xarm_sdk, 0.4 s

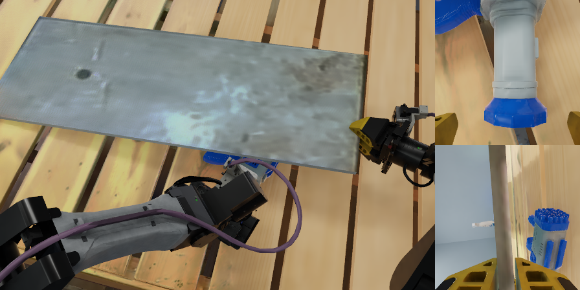R 518 -238 153, 38 89 -24, -6 -24 -97, 12. L 316 -21 67, 49 -14 -86, -31 -95 -2, 88. Camera 9 -1 858, 49 2 -87, 23 -97 10
right.set_servo_cartesian([517.7, -237.6, 153.5, -104.1, -2.4, -22.5])
right.set_gripper_position(106)
left.set_servo_cartesian([315.7, -21.3, 67.1, -178.9, -30.4, -18.6])
left.set_gripper_position(789)

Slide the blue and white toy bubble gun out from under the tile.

right.set_servo_cartesian([514.8, -235.1, 154.7, -101.6, -2.0, -21.3])
right.set_gripper_position(48)
left.set_servo_cartesian([315.7, -23.7, 25.0, -179.1, -30.7, -19.2])
left.set_gripper_position(466)
